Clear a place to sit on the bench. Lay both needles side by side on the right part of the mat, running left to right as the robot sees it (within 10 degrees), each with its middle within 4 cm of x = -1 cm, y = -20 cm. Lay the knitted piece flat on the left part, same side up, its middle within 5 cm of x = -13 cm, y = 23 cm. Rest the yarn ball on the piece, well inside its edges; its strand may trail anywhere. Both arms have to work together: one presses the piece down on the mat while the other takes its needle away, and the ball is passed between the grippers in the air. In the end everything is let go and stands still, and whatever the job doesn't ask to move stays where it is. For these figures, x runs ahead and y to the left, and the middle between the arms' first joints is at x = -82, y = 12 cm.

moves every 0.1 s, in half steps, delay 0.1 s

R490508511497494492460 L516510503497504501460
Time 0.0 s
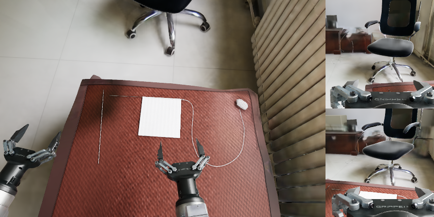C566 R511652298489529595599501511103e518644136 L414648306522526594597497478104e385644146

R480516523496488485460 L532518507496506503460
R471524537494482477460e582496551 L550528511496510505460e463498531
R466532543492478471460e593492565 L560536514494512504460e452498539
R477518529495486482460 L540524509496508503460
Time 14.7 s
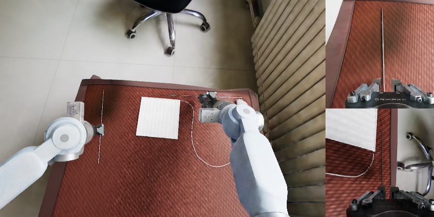C566 R537693353479572566502433574010e552606219 L440697318499593537600500503021e376619227

R501492498 L492490516
L501490512
L505488509
L507488508
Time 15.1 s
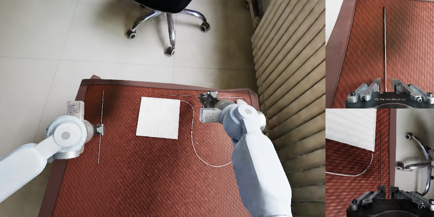C566 R537692353479572566502433574010e554606218 L438698319498593536600501504021e375616230

L507488508
L506490505
L504494502
L502496501
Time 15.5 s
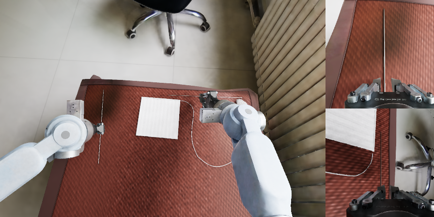C566 R537692353479572566502433574010e554606218 L439696319498593537600500505021e375615230

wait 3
L495502502
L493506501502498501500
L493510501
L497516496e491480514
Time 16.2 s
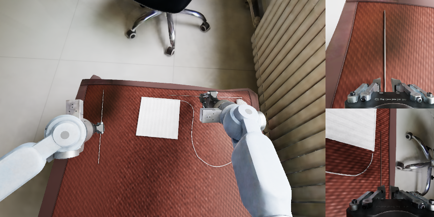C566 R537692353479572566503433574010e554606218 L438696320498593538600500505021e375615230

L497520496e491474518
L492514503
L496516500
L498516499
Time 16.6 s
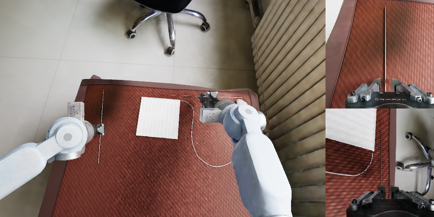C566 R537692353479572566503433574010e554606218 L438699320498593538600500506021e374612232

L501518498e502488510
L500520496e501486512
L500500500500500500500
L500500500
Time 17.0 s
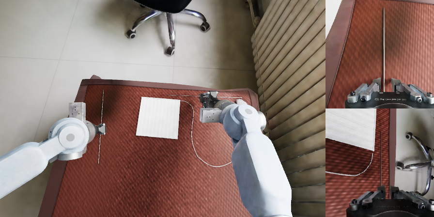C566 R537692353479572566503433574010e554606218 L439700321498592539600499506021e374610233

hold
hold
L501508498500502500478
L501514498500502500478
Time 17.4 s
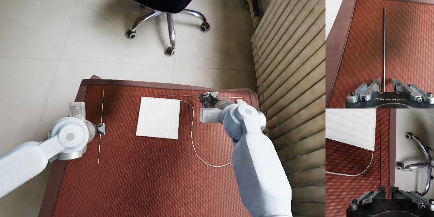C566 R537692353479572566503433574010e554606218 L439700321499592539600499506017e374610234

L498510499500500500487
L497508496
L498496495
L498484495
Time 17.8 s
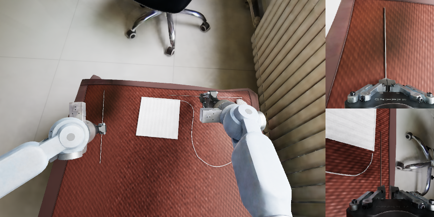C566 R537692353479572566503433574010e554606218 L439700321499592539600499506002e374610234

L499464497
L501448503e484470514
L503464504e489474513
L500486504
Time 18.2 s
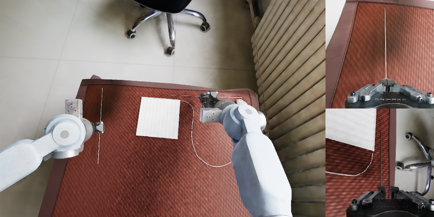C566 R537692353479572566503433574010e554606218 L439694321499592538600499506002e372607235

hold
hold
hold
R487486480503494499516 L505494498499510502498
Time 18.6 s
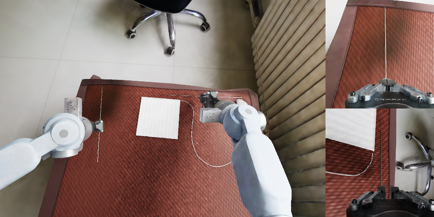C566 R537692353479572566503433574010e555606217 L439693321499592539600499506002e371606235

R474474463504486497516 L511484496499518502498
R454474453505480498512 L518478500502522501498
R435474455505478498500 L521482497502524501498
R433480454506480496500 L523486494500524500498e489458519
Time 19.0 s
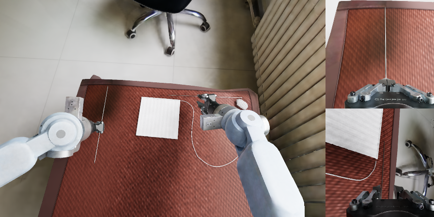C566 R532687346474571566495431572026e561605211 L442691320503592538600500493002e370603236

R434482457506480496500 L524486496500522500498e490450524
R432486456505480498500 L520482501504524502498
R433486459505480498500 L524488496502524501498
R433488459506480496500 L523492494499524502498e500460518
